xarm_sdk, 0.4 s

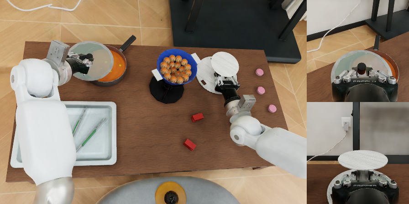R 657 -265 259, 97 -1 -24, -1 -100 0, 26. L 667 236 300, 66 -39 -64, -51 -86 0, 23. Camera 158 198 1068, 39 -20 -90, -10 -98 18
right.set_servo_cartesian([656.7, -264.6, 258.9, 179.4, -76.1, 0.0])
right.set_gripper_position(217)
left.set_servo_cartesian([667.2, 236.4, 300.3, 179.7, -49.9, -30.3])
left.set_gripper_position(190)

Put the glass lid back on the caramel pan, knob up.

right.set_servo_cartesian([656.7, -264.7, 259.0, 179.4, -76.1, 0.0])
right.set_gripper_position(101)
left.set_servo_cartesian([670.9, 207.3, 305.9, 180.0, -50.2, -30.7])
left.set_gripper_position(55)
